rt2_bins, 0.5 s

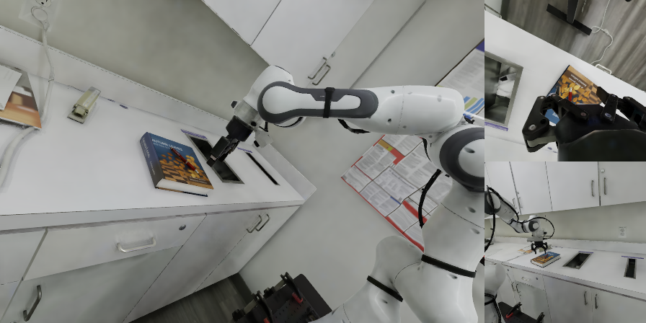R 581 172 120, -1 0 -100, -39 92 1, 88. Camera 167 750 404, 48 -83 -30, -59 -56 58

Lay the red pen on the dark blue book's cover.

0 124 127 129 128 127 127 1
